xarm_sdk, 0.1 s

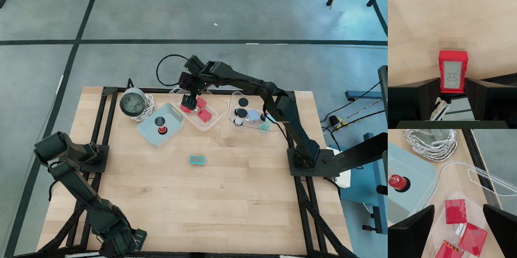R 272 59 129, 13 52 -85, 97 -25 0, 63. L -316 285 38, -32 11 -94, -29 -96 -1, 33. Camera -264 23 935, 41 0 -91, 2 -100 1
right.set_servo_cartesian([272.1, 59.4, 129.0, -180.0, -32.3, 75.6])
right.set_gripper_position(673)
left.set_servo_cartesian([-316.1, 285.2, 38.4, -179.2, 20.0, -16.8])
left.set_gripper_position(351)

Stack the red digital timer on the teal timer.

right.set_servo_cartesian([272.1, 59.3, 129.1, -180.0, -32.3, 75.6])
right.set_gripper_position(677)
left.set_servo_cartesian([-311.0, 284.5, 53.4, -179.5, 20.1, -17.0])
left.set_gripper_position(0)
